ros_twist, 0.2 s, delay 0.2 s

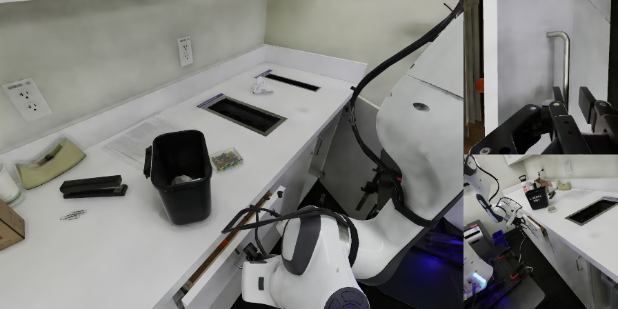R 479 344 -109, 49 -37 -79, -80 17 -58, 24. Camera 398 609 502, 36 -67 -65, -89 -46 -1

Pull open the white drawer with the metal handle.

twist: {linear: {x: 0.001, y: -0.001, z: 0.000}, angular: {x: 0.00, y: 0.00, z: 0.00}}
gripper: {position: 0.024}
